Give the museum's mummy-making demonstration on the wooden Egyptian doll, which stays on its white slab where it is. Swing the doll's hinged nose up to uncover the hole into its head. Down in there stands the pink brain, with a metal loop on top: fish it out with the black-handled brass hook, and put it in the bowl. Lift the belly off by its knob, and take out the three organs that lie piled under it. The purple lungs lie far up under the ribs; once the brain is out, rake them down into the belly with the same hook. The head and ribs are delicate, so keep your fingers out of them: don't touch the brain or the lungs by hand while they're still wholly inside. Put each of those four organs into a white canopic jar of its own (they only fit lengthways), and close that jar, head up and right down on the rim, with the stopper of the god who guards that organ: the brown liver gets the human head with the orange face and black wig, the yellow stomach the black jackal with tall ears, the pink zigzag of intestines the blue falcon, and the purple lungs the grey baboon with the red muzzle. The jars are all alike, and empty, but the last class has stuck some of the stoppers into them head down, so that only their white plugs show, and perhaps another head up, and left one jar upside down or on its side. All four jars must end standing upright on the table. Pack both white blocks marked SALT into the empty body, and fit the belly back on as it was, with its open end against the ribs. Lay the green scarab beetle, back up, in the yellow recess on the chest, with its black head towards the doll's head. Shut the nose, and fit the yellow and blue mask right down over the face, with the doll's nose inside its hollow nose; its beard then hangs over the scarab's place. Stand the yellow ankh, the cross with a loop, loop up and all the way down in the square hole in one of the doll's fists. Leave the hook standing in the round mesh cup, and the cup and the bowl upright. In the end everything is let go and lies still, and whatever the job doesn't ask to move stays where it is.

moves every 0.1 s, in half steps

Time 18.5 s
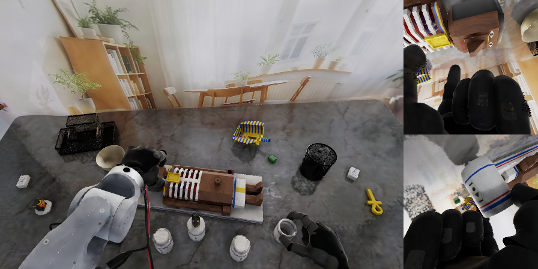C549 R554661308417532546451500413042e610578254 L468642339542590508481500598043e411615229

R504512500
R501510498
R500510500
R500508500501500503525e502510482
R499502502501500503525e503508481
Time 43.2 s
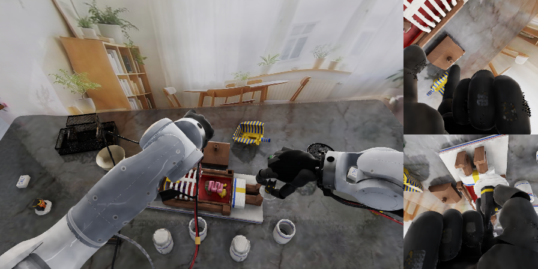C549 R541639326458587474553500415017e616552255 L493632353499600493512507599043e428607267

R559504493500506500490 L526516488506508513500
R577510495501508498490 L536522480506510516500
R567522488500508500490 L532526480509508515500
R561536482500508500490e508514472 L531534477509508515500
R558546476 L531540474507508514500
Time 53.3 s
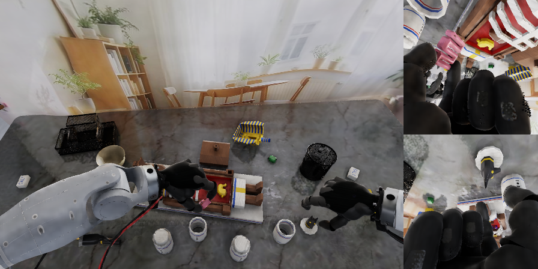C549 R573654315457587477544498410036e620554242 L499645319549572452566506575027e394593260

L479506482481510471490
L480506483478510472490
L483506482480510473490
L487506487483508478490
L490506489487506482490
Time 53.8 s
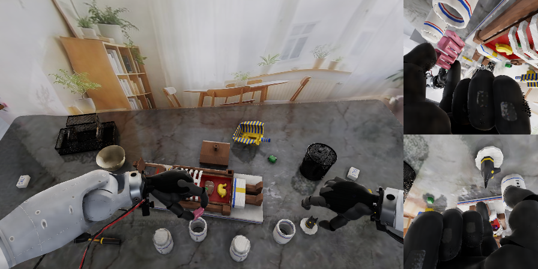C549 R573654315457587477544498410036e620554242 L494646315558550436573501568027e395595260

L494504494492504490490
L495502492492504490490
L496500488490506486490
L496502488489506484490
L493504488491506485490
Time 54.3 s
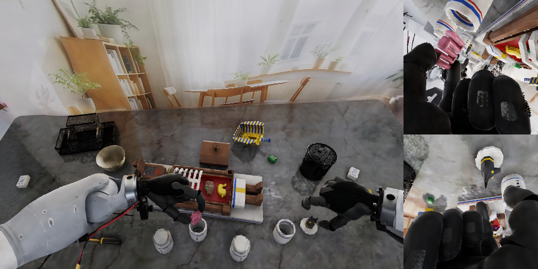C549 R573654315457587477544498410036e620554242 L493645312560539430577498564027e397597260

L496504495494502491490e505498510
Le499494509
hold
hold
hold
L506510502493500503490
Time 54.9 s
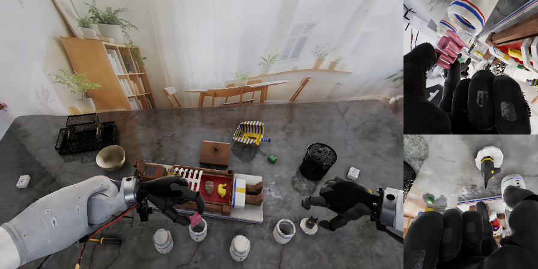C549 R573654315457587477544498410036e620554242 L492646312561534428577498564027e399596262

L512520500487500506490
L510526499492502505490
L504526498
L502524501
L501522498
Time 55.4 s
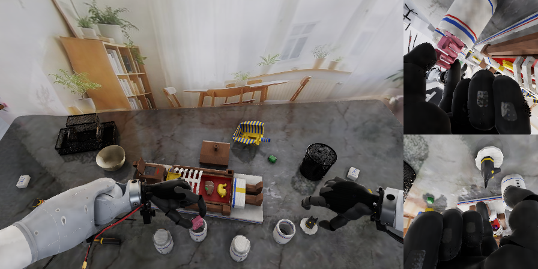C549 R573654315457587477544498410036e620554242 L493652312559533426577502563027e402598263

L501518498e507496512
L503510499e501492513
L501512498
L503512499
L502514497
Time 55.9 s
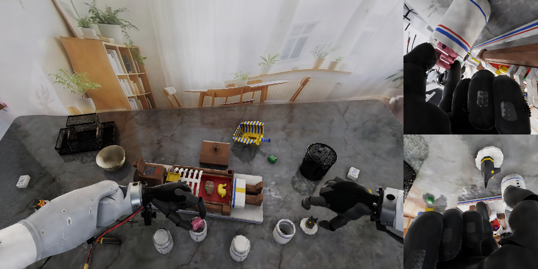C549 R573654315457587477544498410036e620554242 L493656312559533426577502563027e404598265

L502514497
L502510497
L503504499500500500519e501492510
L501504498500500500519e499492509
L499502497499500502515
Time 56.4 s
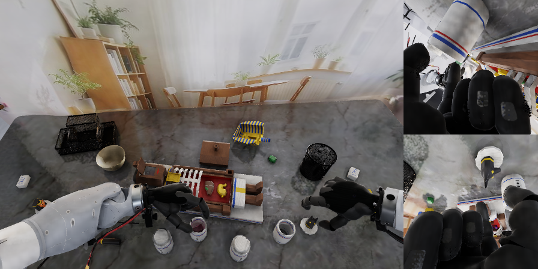C549 R573654315457587477544498410036e620554242 L494657312560532427577502564039e405597266

hold
hold
hold
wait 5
L499470502
L501438503
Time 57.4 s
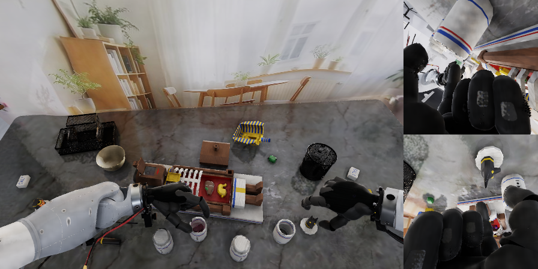C549 R573654315457587477544498410036e620554242 L494654312560532427577503564041e402596266

L509450515509494515500
L520482525515490529500
L524492525514488530496
L526496526514488530500
L524498525514488530500
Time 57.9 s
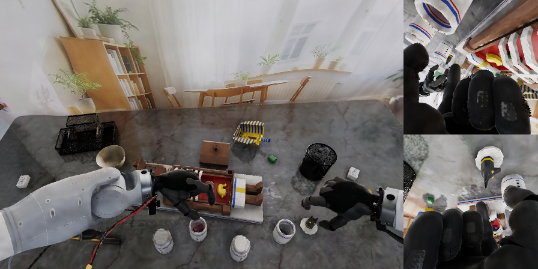C549 R573654315457587477544498410036e620554242 L498651319556555438566515573040e396590267

L526500526514488530500
L525500528514488530495
L528498527514488530495
L528498527514486530500
L529500526512488529500
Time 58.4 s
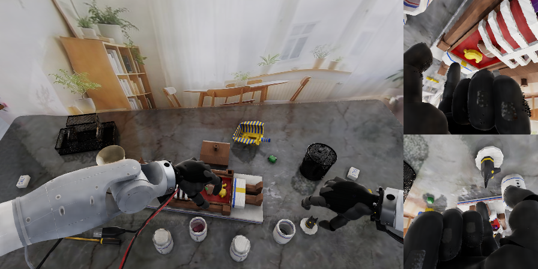C549 R573654315457587477544498410036e620554242 L503653327544577453550523584034e399588272

L528500523511490528500
L525498521511490524500
L521498516510492518500
L512500508504498509500
L510500506502498508500
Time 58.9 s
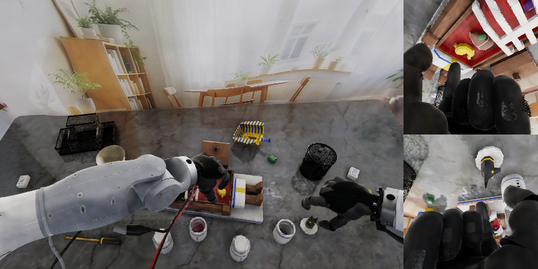C549 R573654315457587477544498410036e620554242 L507653331533586462539524589034e406587277

L507502514504494512500
L513500513506496513500
L511500512506496513500
L510502511505494510500
L509500508505496508500
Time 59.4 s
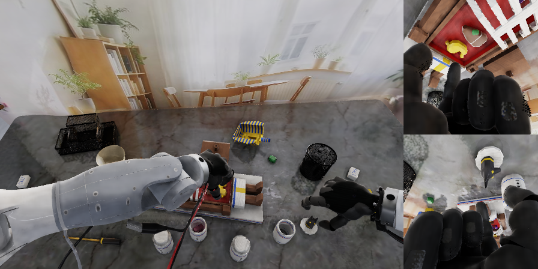C549 R573654315457587477544498410036e620554242 L509653334525591467532524591034e411587281

L505500503
hold
hold
hold
L500516500
L500528500
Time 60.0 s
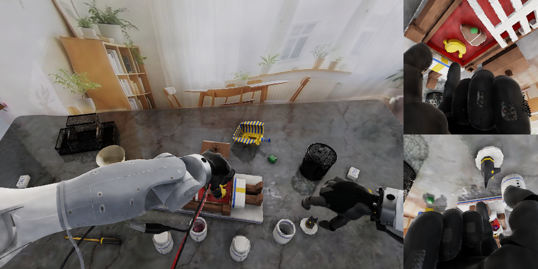C549 R573654315457587477544498410036e620554242 L510654335525592468532523592034e412587281

L499528497
L499522497
L501520498
L502520497
L502518497
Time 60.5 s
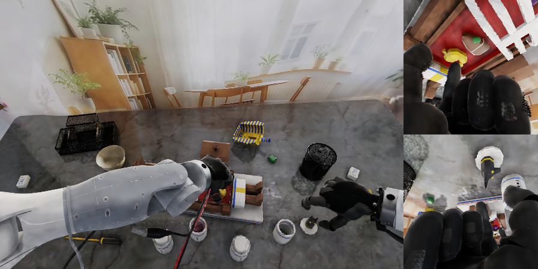C549 R573654315457587477544498410036e620554242 L510660335524592468532524592034e414589280

L501514498
L501512498
L501510498
L501510498
L501510498
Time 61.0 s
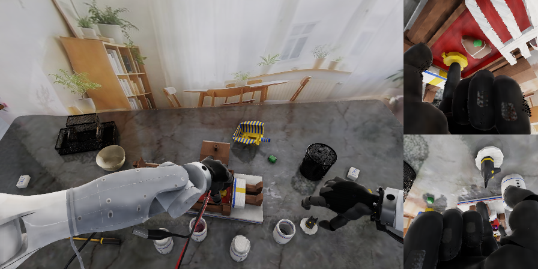C549 R573654315457587477544498410036e620554242 L510662335524592468532524592034e415590280

L499508497
L498508496
L496508495
L496508495
L496506495
L496506495
L496508495
L496508495
L485506498
L472508499
L466508502
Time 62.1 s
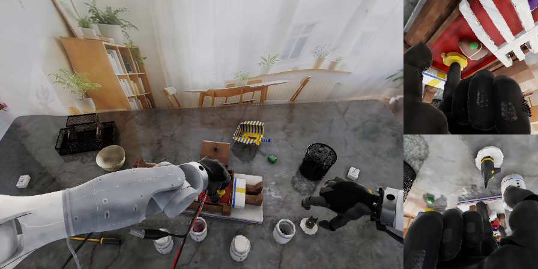C549 R573654315457587477544498410036e620554242 L508662335525592468532523592034e413590279

L464508501
L464508501
L463508502
L473508502
L482508498
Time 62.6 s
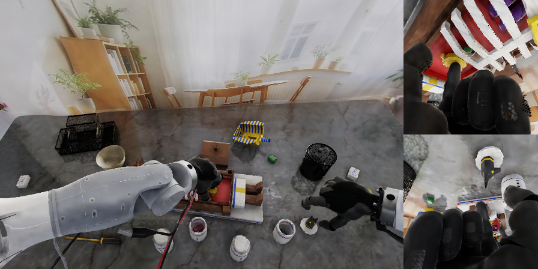C549 R573654315457587477544498410036e620554242 L502662336525592468532523592034e409589278

L500508496
L514508493
L525508490
L529508488
L519508489
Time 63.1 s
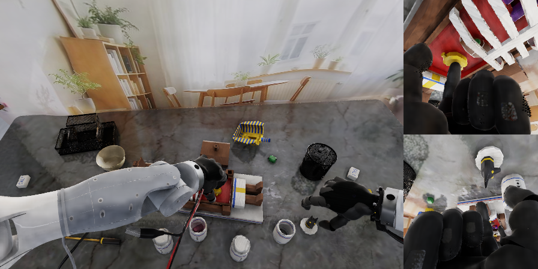C549 R573654315457587477544498410037e620554242 L506662336525592469532523592034e412589279

L508508491
L500496493
L500484493
L500456496498502499509
L503430502499500497509
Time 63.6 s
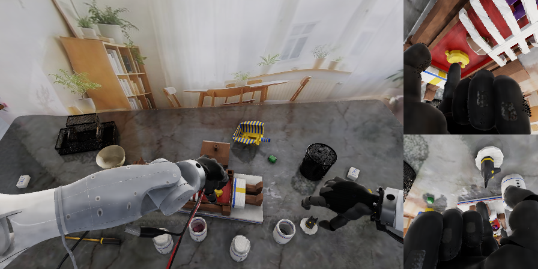C549 R573654315457587477544498410037e620554242 L506658334524591466532525591038e411588280

L503446507501500498505
L504478505
hold
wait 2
R474492512504488498500 L478488500503498495500
R448484522506478494500 L456476503505494492500
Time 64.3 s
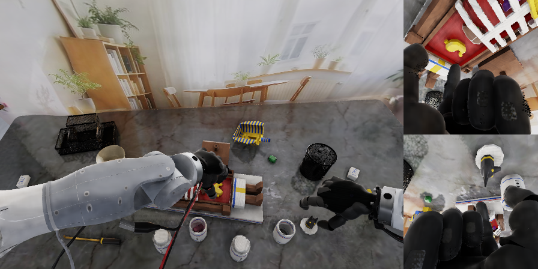C549 R570654315460588476548498412037e620554244 L504652335527591468532523592040e407586279

R437476528506476494500 L450476504504494493500
R437478528507476493500 L454476501505494492500
R434480529507474493500 L451474499506494490500
R439482525508478495500 L451478499505494492500
R438486527509478494500 L452474500505496492500
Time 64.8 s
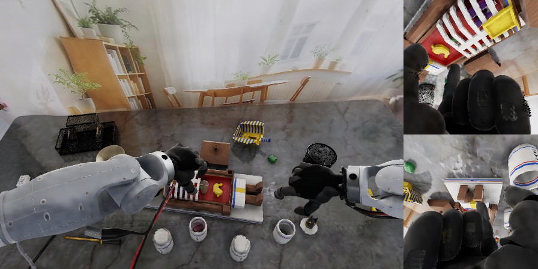C549 R556650321469592474564500423037e617554252 L492646336534590474528517594040e395583272

R433492526507474493500 L450472501505494492500
R438490527506476494500 L453476503506494494500
R442494527507478493500 L454476501505494492500
R437498528507474493500 L449474498506494490500
R440496523506476494500 L451478499505494492500
